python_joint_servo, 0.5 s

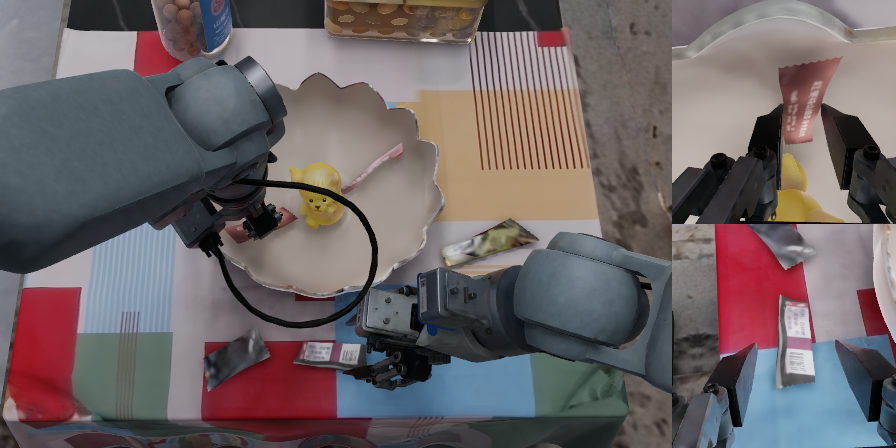R joints 66 38 -109 126 77 -24 -23, 340 -33 61, 6 57 -82, 100 -7 3, 53. L joints 107 82 -56 -96 55 -40 -13, 493 75 45, 11 -6 -99, 81 58 6, 24. Camera 149 -1 868, 39 -2 -92, -1 -100 2
right.servo_j([1.155, 0.669, -1.900, 2.192, 1.338, -0.412, -0.410])
right.gripper.move(0.053)
left.servo_j([1.864, 1.437, -0.978, -1.673, 0.960, -0.699, -0.231])
left.gripper.move(0.024)

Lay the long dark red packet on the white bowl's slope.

right.servo_j([1.125, 0.686, -1.919, 2.173, 1.344, -0.370, -0.392])
right.gripper.move(0.054)
left.servo_j([1.874, 1.442, -0.979, -1.671, 0.961, -0.695, -0.229])
left.gripper.move(0.000)
